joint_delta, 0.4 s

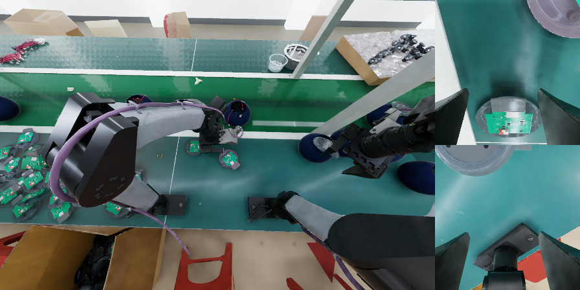R joints -45 75 70 -74 0 0, 151 -383 758, 14 -14 -98, -71 -71 0, 76. L joints -35 104 64 -43 8 55, 262 53 609, 1 -18 -98, -100 0 -1, 76. Camera 35 1 1145, 39 1 -92, 3 -100 0

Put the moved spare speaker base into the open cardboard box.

R500500500500500500501 L508506481506497494493
